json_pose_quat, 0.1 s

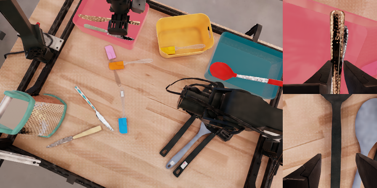R -2 -161 97, 1 -1 -100, -29 -96 1, 37. L 215 209 97, 1 -4 -100, -96 -29 0, 12. Camera -102 6 700, 15 6 -99, 39 -92 0
{"right": {"position": [-0.002, -0.161, 0.097], "rotation": [0.006, 0.989, -0.149, 0.005], "gripper": 0.037}, "left": {"position": [0.215, 0.209, 0.097], "rotation": [0.013, 0.802, -0.597, 0.015], "gripper": 0.012}}

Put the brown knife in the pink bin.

{"right": {"rotation": [0.006, 0.989, -0.149, 0.004], "gripper": 0.038}, "left": {"position": [0.235, 0.219, 0.043], "rotation": [0.017, 0.832, -0.554, 0.018], "gripper": 0.000}}
